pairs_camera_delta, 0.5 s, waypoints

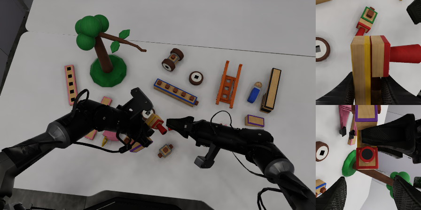R 49 55 701, -83 -18 53, -49 -22 -84, 48. L -32 69 742, 49 22 84, 58 64 -51, 26. Camera 870, 0 -35 -94

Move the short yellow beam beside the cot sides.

R: position x=-10 y=-2 z=+8 rotation rx=-0.5 ry=+0.2 rz=-0.7 grip=+1 | L: position x=+1 y=-1 z=-1 rotation rx=+0.2 ry=+0.1 rz=+0.1 grip=-11
